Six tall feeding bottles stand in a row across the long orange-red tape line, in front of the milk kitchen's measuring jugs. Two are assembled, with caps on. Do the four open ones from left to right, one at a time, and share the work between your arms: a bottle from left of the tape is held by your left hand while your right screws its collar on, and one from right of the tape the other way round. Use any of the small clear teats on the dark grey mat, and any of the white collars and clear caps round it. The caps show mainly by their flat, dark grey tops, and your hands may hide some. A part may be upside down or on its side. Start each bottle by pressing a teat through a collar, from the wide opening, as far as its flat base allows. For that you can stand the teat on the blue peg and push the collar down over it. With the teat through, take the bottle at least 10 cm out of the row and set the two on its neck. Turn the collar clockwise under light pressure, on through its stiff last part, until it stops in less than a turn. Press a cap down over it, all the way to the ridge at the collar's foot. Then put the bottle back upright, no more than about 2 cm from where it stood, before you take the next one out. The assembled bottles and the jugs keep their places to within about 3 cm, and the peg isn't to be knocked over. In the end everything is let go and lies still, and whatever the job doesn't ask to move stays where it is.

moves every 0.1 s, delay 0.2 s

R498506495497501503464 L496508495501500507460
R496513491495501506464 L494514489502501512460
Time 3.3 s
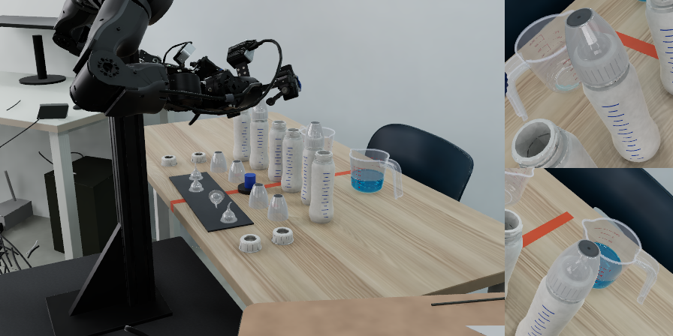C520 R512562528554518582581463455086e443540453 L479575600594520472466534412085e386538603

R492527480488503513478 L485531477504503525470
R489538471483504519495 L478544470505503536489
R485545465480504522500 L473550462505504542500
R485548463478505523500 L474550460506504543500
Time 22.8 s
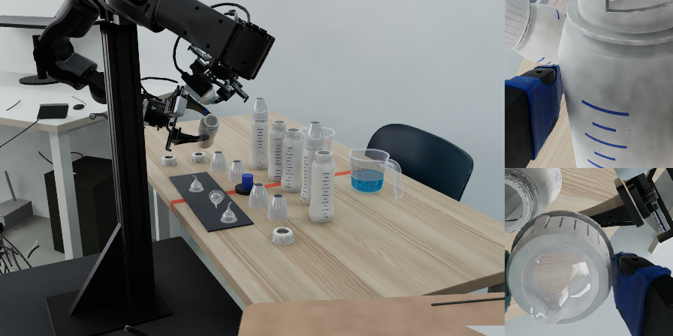C520 R474572563461569561426437525038e496534478 L474594579595531510481579442048e382549584

R505530506e493519508
R503528509e492521511
R497520513
R495516515
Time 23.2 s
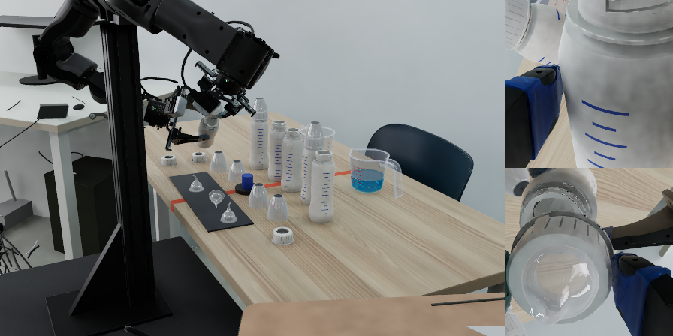C520 R477583566462570561426437526038e495539481 L474594579595531510481579442048e382549584

R494511514
R495510511
R496507507
R497505505
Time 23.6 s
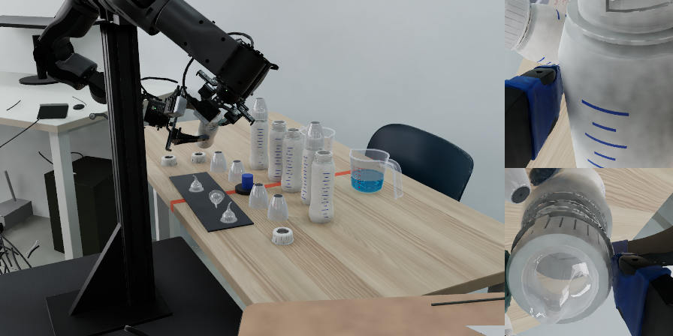C520 R476586571461569561427437525038e495542485 L474595580594531511481579442048e382549584

R497504502497506508490 L501497498
R496503501495512517490 L501497497
R496503501493521529490 L502496497
R496501502491527537490 L502496497
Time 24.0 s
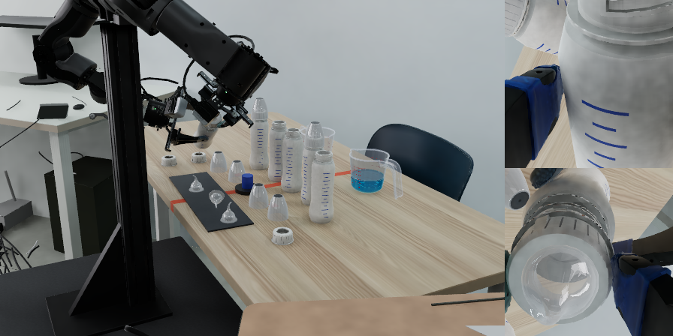C520 R475588572457566562442427537038e493545486 L473595581594532512481579442048e382549584

R498501502490529540490 L501498497
R500502502490530539490
R500502501489530540490e475519492 L499503501
R499502502489530540490 L499503501
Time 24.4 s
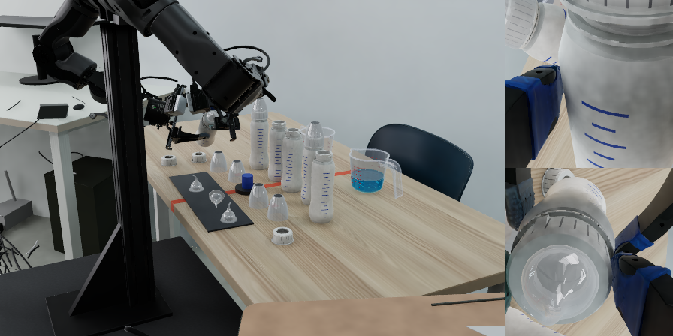C520 R474587572452549572508420560038e486550483 L474594580595530511482580442047e382549584

R499502502490530540490 L499503501
R499502501490529540490 L499502501
R499501501491527537490
R500502501491526534490e479506492
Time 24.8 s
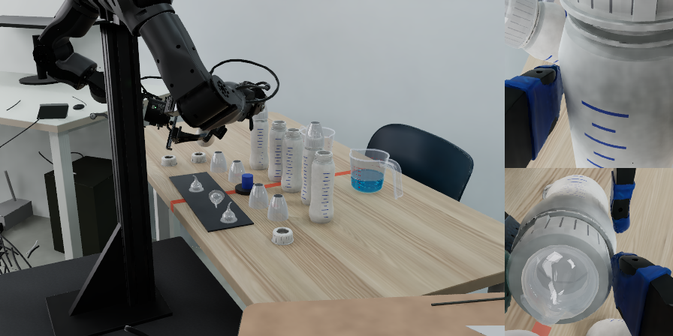C520 R474587573459537583565448555038e477556480 L474594580595530511482580442047e382549584

R501502500491523531490e486502491
R500502499492519526490
R501501500493519525490
R502501500493521526490
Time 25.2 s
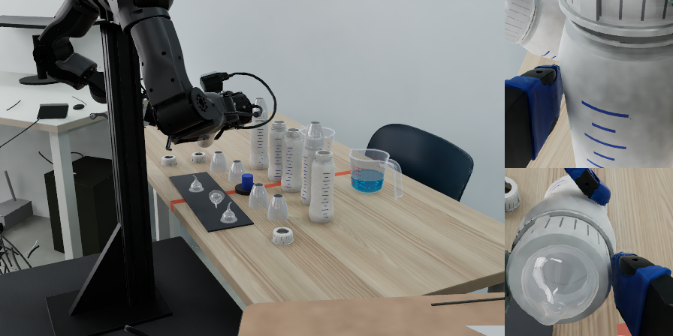C520 R474588573474532591595496529038e467559478 L474594580595530511481579442047e382549584

R501501500493521527490e489500494
R501501500493520526490e491500495
R501501500493518525490
R501501500493520526490
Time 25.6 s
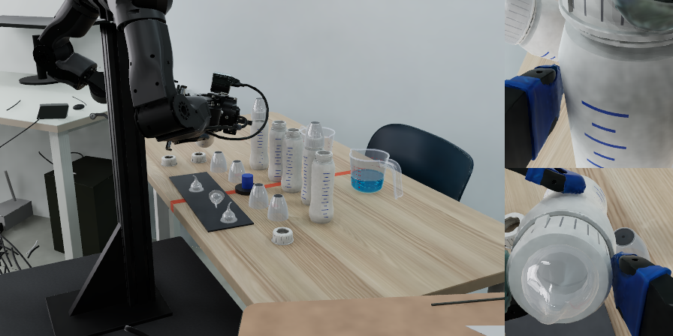C520 R474588574486534593595530504038e461560477 L474594580595530511481579442047e382549584

R501501500493520527490
R501500500493520527490
R500500500500500500490
R500500500500500500490
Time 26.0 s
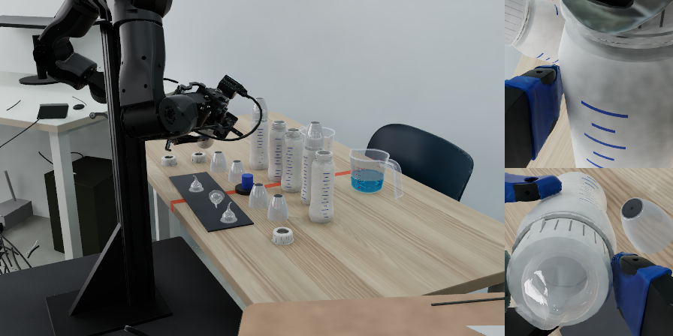C520 R474588574497540591577559476038e456561477 L474594580595531511481579442047e382549584

R500502498497503506490
R499501499498503504490
hold
R500502499
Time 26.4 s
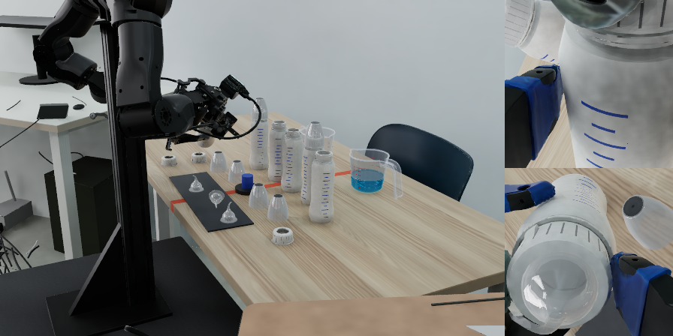C520 R474588574497541591576560475038e455561477 L474594580595530511481579442047e382549584

hold
R500502499500500501515
R500501500500500500515
R499501500500500500511
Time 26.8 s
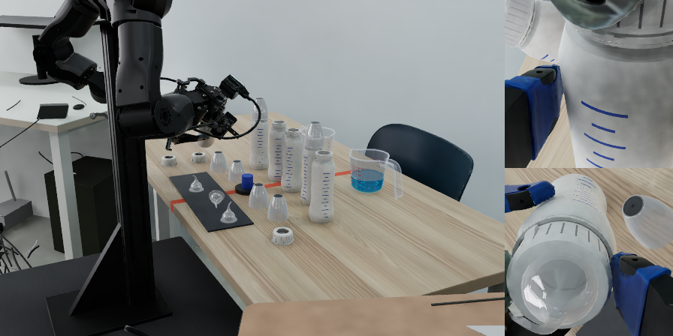C520 R475588574498541591576560475041e455561477 L474594580595530511481579442047e382549584

hold
hold
hold
hold
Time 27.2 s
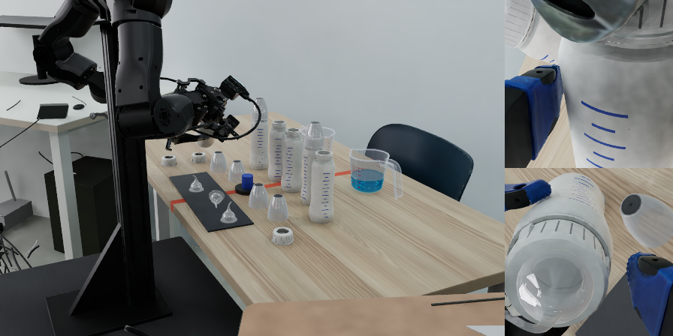C520 R475588573498541591576560474052e455561477 L474594580595530511481579442047e382549584

R501496495
R503492489
R505485479
R507480471498499499500
R507482467493494496507
R506485466488490492507
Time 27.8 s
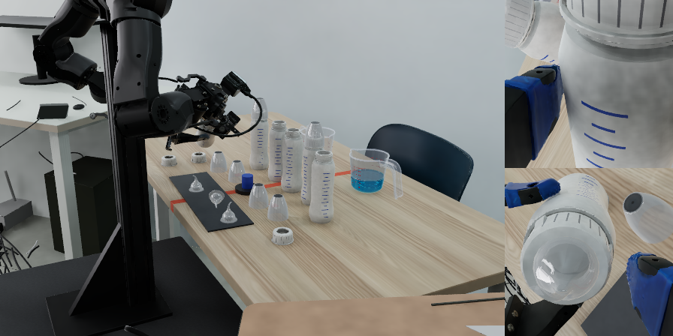C520 R476583567497541591575561475052e456558472 L474594580595530511481579442047e382549584

R512501470479483486500
R518514475473476482500
R526521479473475481500
R528524481473475481500
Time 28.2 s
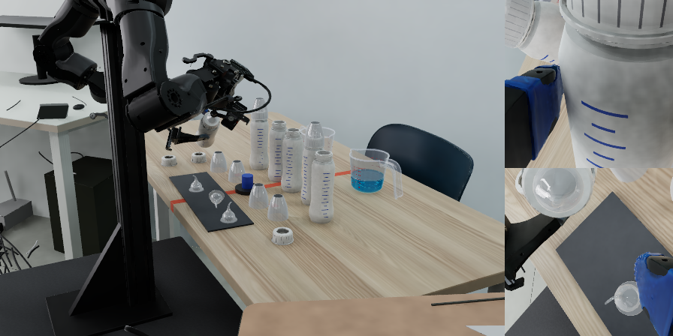C520 R479584554483569571590540482058e468553469 L474594580595530511481579442047e382549584

R530528481471474481500
R530528482471473481500
R529529485472473481500
R529530487473475483500
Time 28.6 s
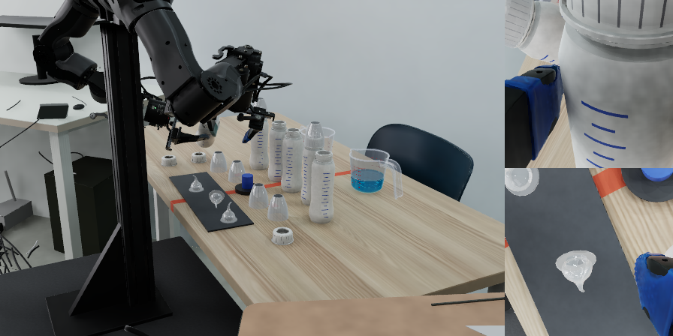C520 R490597544486595529599512508058e481552478 L474594580595530511481579442047e382549584

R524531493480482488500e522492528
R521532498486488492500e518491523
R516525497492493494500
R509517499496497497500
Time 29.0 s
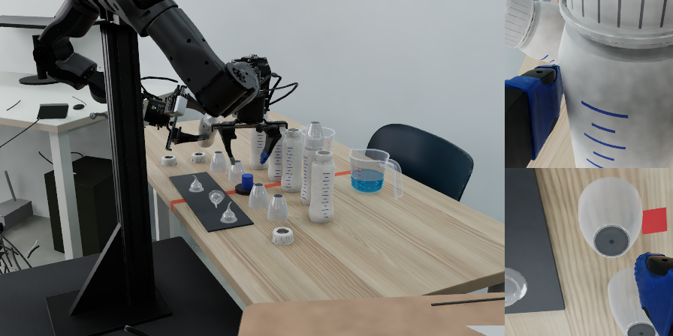C520 R499610540497600502596502529058e487551487 L474594580595530511481579442047e382549584

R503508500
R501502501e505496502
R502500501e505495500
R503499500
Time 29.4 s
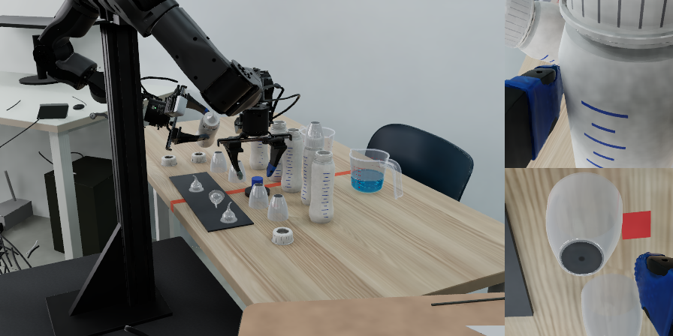C520 R500613541498600500595502531058e489550490 L474594580595530511481579442047e382549584

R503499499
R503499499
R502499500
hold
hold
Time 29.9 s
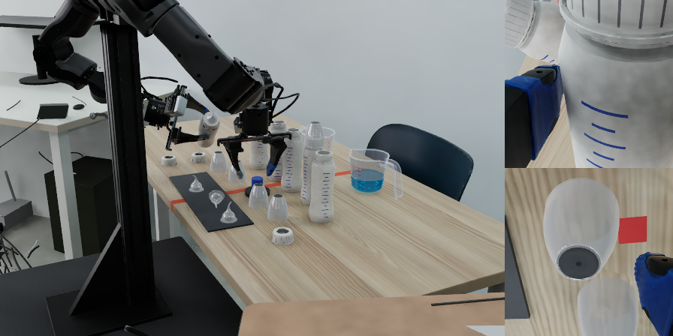C520 R500613541499600500595501532058e490549490 L474594580595530511481579442047e382549584

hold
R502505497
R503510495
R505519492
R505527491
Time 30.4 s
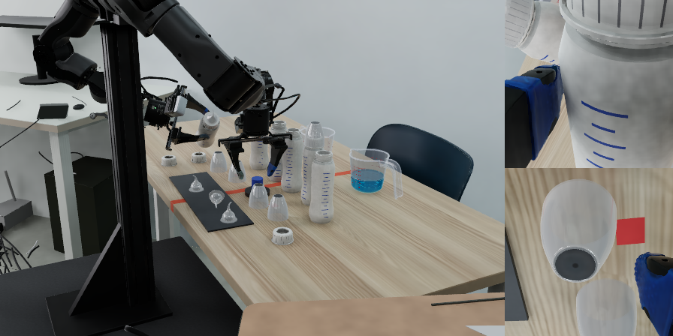C520 R502615541500600501595500531058e489550491 L474594580595530511481579442047e382549584

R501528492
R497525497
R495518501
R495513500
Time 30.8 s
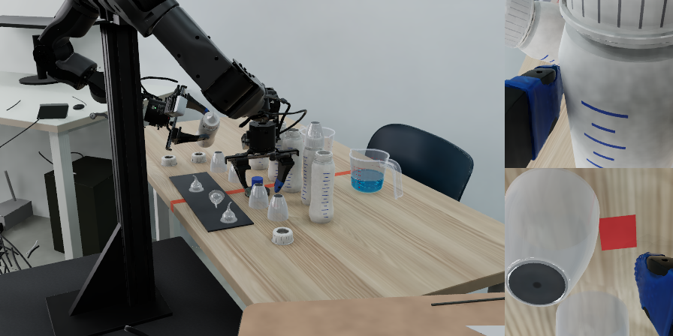C520 R504623538500600500595500530058e489551491 L474594580595530511481579442047e382549584

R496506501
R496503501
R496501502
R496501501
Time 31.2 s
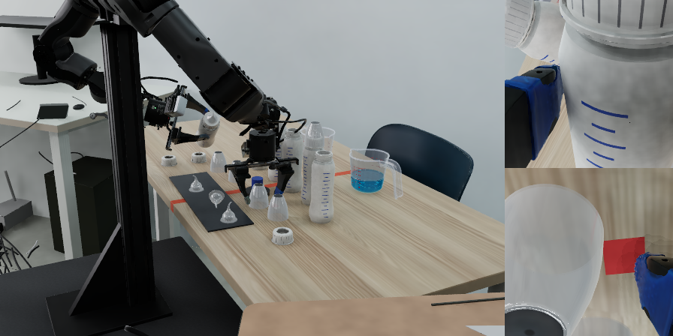C520 R504626538500600500595500530058e488552493 L474594580595530511481579442047e382549584

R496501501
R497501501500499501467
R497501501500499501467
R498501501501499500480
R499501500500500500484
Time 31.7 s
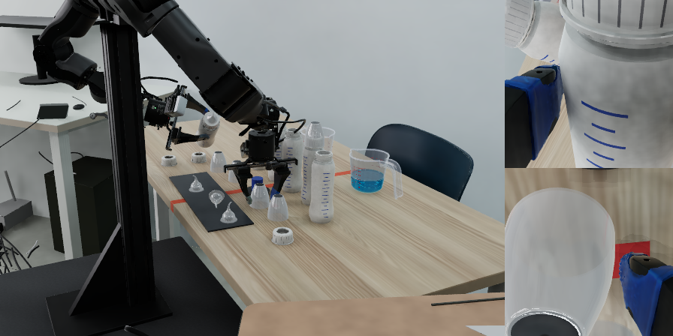C520 R503626538499600500595501531042e488552493 L474594580595530511481579442047e382549584

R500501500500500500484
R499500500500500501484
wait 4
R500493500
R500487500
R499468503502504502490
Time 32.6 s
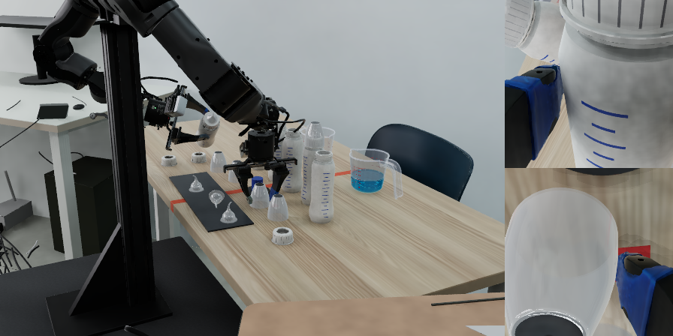C520 R503626538498600499595502531042e488551492 L474594580595530511481579442047e382549584

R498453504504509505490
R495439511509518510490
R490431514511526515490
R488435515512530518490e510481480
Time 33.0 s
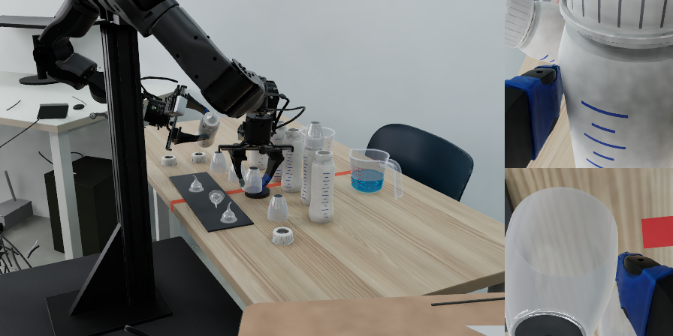C520 R497611540485599504597514518042e490549487 L474594580595530511481579442047e382549584

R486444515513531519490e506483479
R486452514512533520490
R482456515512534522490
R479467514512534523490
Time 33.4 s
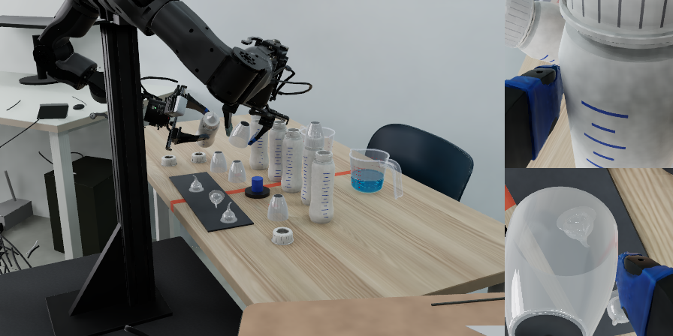C520 R488585549463585538584548475042e489545479 L474594580595530511481579442047e382549584

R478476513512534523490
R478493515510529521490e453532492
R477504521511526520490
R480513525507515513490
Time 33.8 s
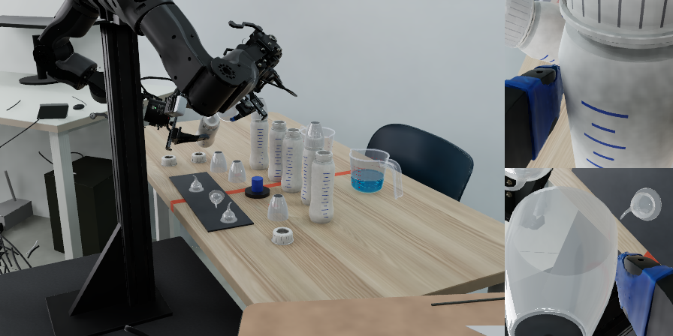C520 R482577555463567565553572455042e481550474 L474594580595530511481579442047e382549584

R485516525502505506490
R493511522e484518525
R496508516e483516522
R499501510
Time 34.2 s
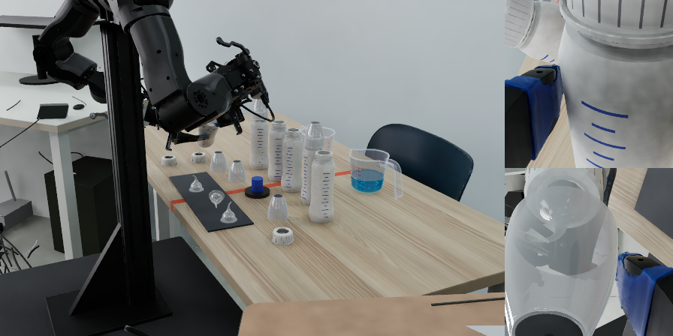C520 R475583563465560572539579453042e470558477 L474594580595530511481579442047e382549584

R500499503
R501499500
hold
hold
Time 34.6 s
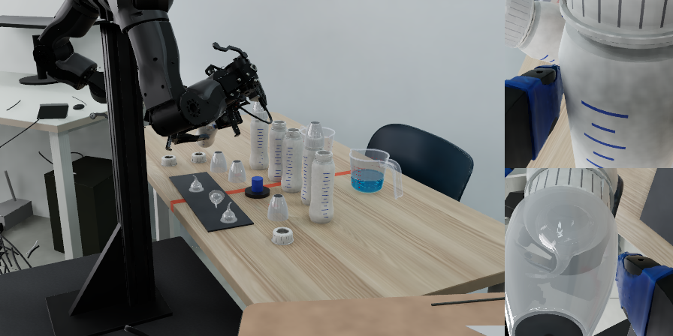C520 R475583566465558573537580454042e467561482 L474594580595530511481579442047e382549584

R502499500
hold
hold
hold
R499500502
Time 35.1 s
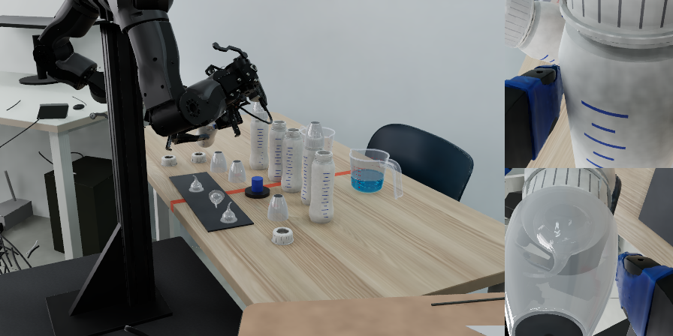C520 R475584566465559573537580453042e467561482 L474594580595530511481579442047e382549584

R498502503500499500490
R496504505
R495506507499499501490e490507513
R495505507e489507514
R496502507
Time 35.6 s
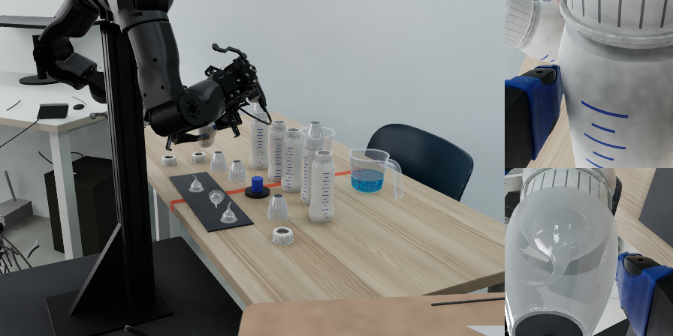C520 R474585568464560572539579453042e466562484 L474594580595530511481579442047e382549584

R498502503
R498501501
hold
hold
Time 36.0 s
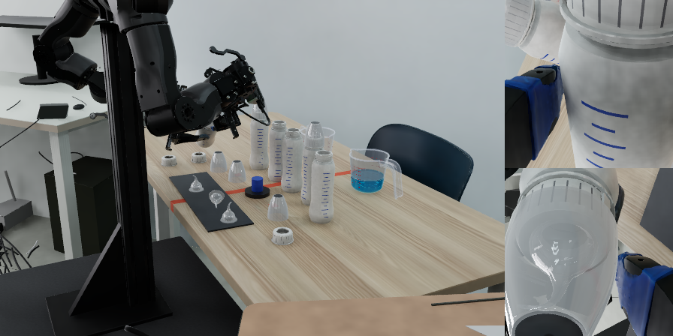C520 R473586569464559572538580453042e464563486 L474594580595530511481579442047e382549584

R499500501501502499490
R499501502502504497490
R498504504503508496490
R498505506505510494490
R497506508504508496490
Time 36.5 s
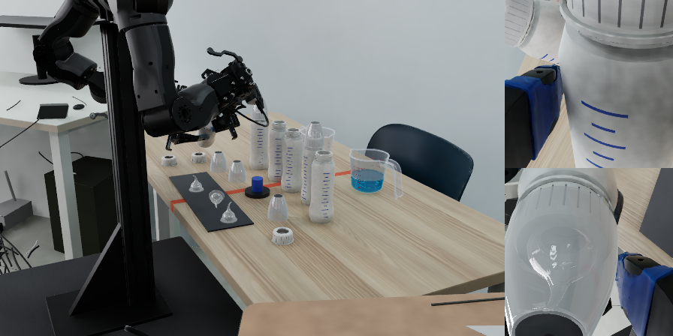C520 R473587570472558576538580453042e461563485 L474595580594531511481579442047e382549584

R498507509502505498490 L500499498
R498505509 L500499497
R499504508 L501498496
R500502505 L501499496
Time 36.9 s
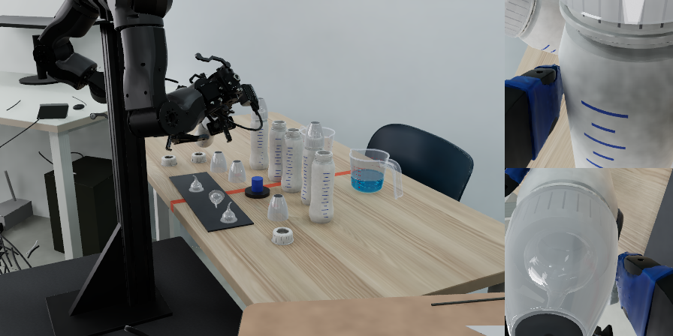C520 R472588573478556580538580454042e457564485 L473595581594531513481579442047e382549584

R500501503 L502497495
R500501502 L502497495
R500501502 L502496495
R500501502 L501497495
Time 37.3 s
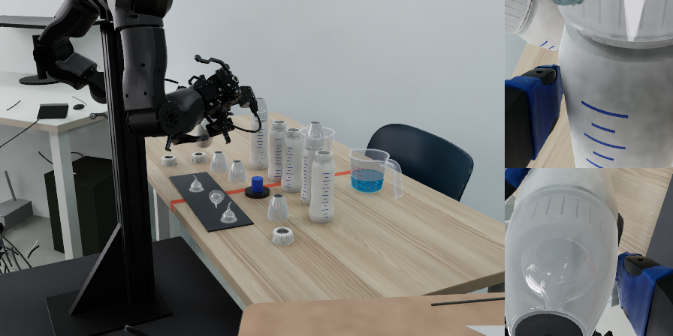C520 R472589573478556580538580454042e457564486 L473595581594532513481579442047e382549584

R500500502 L502496495
R500500502 L502496495
R500500502 L502496495
R501498499 L502496495
R502496495 L502496495
R502496496500501499514 L502496495
R501499498500501499513 L501498496
R501500499500501500509
L498505507501497502490
L498504506
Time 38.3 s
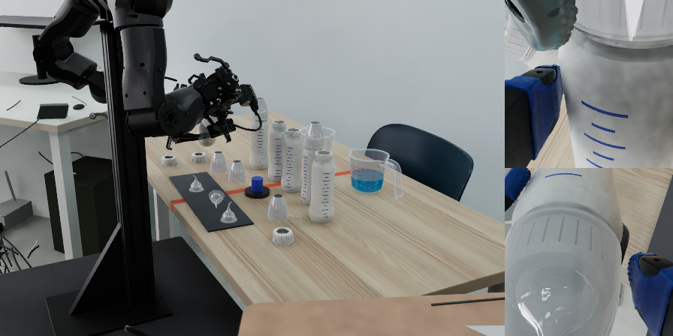C520 R473588572479556580538580454053e457564485 L474593578595529509481580442047e382549584

L499503504
R502496493 L499502502
R504491486
R508484470
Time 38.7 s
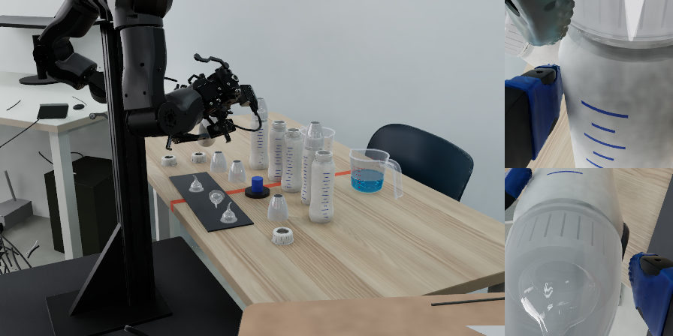C520 R473587571479556580537580454053e457563482 L474594579595529510481580443047e382549584

R512479457499500498500
R516488450496499494495 L497499506494499498490
R517499449495498491495e491485470 L494499512489497496490
R524518457489495482500e497488480 L496497530478494492490
